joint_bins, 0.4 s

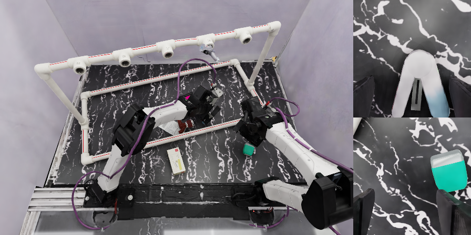R joints 16 69 47 -48 18 56, 237 -264 89, 40 -22 -89, -66 -74 -12, 64. L joints -47 131 97 -14 0 2, 388 -112 28, 46 -51 -72, -75 -66 -2, 74. Camera -121 22 852, 51 1 -86, 0 -100 -1

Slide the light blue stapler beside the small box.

128 128 128 128 128 128 179 131 128 127 129 138 135 94
